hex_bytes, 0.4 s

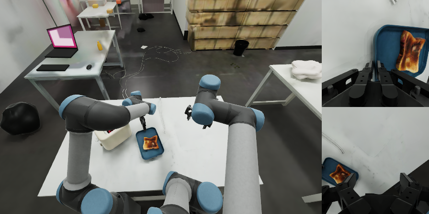R 188 621 422, 0 100 2, 79 1 -61, 85. L -140 936 590, 19 83 -53, 29 -56 -77, 8. Camera 973, -1 75 66, 100 1 0

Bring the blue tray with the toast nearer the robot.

8008008008008008000008288EC8AC7FA882766FFF
